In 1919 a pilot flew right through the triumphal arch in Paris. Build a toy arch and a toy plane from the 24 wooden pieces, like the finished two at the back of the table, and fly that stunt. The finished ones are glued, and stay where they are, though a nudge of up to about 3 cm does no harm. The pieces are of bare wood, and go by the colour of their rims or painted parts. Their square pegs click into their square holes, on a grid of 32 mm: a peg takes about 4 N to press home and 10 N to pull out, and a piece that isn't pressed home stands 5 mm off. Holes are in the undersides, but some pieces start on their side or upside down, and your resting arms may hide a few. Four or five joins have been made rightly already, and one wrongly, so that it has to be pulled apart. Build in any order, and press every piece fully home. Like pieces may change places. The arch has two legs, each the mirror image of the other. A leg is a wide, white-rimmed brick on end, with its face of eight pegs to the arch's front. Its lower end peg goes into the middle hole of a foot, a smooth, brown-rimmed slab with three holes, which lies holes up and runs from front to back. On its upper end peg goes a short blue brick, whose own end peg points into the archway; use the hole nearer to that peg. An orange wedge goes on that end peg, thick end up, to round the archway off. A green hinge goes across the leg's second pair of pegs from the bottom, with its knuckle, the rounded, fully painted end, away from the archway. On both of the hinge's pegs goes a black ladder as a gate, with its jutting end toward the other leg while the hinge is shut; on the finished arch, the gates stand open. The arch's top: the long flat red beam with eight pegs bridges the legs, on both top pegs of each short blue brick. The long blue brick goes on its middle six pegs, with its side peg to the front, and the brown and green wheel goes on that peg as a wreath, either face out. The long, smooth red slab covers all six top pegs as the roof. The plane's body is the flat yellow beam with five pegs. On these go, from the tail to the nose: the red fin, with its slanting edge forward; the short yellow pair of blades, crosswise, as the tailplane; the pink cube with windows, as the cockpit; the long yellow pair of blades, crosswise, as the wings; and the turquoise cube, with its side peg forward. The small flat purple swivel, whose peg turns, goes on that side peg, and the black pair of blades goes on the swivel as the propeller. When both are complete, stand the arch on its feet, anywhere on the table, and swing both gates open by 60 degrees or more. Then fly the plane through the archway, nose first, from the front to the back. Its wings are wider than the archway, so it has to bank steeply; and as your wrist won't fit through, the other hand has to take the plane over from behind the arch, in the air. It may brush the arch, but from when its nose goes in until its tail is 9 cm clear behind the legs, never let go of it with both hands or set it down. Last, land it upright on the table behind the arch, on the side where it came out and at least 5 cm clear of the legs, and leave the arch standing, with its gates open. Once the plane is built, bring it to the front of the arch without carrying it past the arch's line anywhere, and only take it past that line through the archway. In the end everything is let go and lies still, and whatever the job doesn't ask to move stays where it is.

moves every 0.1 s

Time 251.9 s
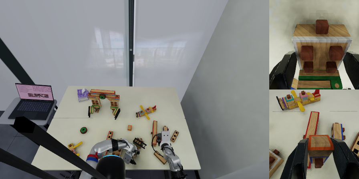C547 R551713346498552586600501502031e559700267 L505746330516596523416501555063e456690314

L500502499499500500460
L500502499499500500460
L500501498500501500460
L500501498
L500502498
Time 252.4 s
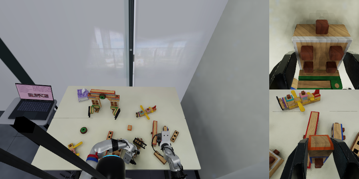C547 R551713346498552586600501502031e559700267 L505746330516596523417501555064e456690314

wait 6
L500495499
L500489499
L500479500499499499490
L502469503499497497490
